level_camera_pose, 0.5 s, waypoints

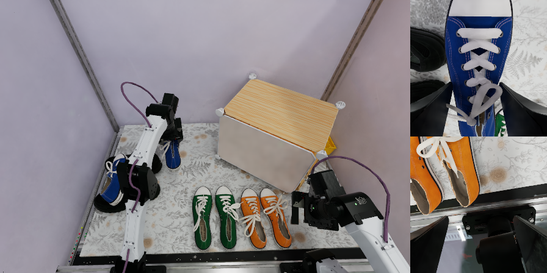R 341 724 246, 2 94 33, 99 4 -16, 86. L -158 714 599, -7 91 42, 99 0 17, 61. Camera 894, 0 75 66, 100 0 0
R585681312502594533599504484086 L460679400493591542599500517061

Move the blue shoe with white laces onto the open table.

R585681312502594533599504483087 L469703406490590542598501522021
